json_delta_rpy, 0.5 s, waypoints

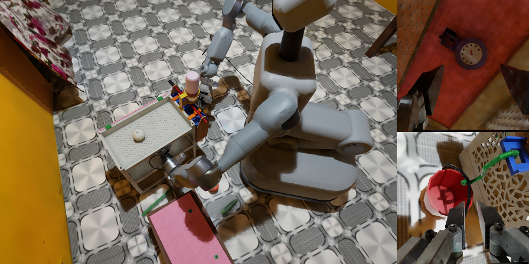R 351 -84 179, 10 70 -71, 75 41 52, 15. L 585 165 288, 75 -65 10, -30 -47 -83, 62. Camera 208 707 1366, 9 -49 -87, -98 -18 0

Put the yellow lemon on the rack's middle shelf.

{"right": {"position": {"x": 0.2, "y": 0.2, "z": 0.0}, "rotation": {"roll": -0.1, "pitch": 0.0, "yaw": 0.0}}, "left": {"position": {"x": -17.6, "y": 15.8, "z": 1.1}, "rotation": {"roll": 0.0, "pitch": -0.1, "yaw": 0.1}, "grip": 0.63}}
